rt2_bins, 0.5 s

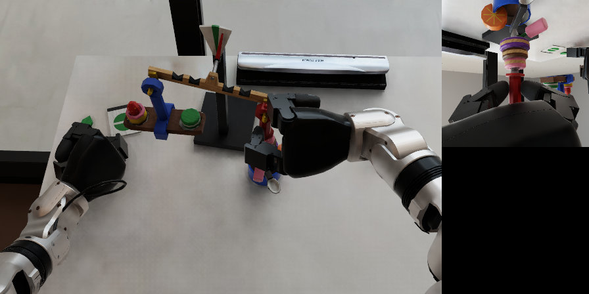R 361 -68 134, 71 51 -49, -58 81 1, 14, tips -12 67 124, -12 90 121, -48 37 56. L 400 212 12, 60 48 -64, 57 -82 -7, 29, tips 23 66 122, 26 103 127, 51 42 48. Camera -3 -26 708, 50 2 -87, -2 -100 -4

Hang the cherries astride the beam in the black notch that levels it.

0 128 128 128 128 128 128 255 128 128 128 128 128 128 128 128 128 128 127 128 128 128 129 190 128 128 128 128 128 128 128 128 128
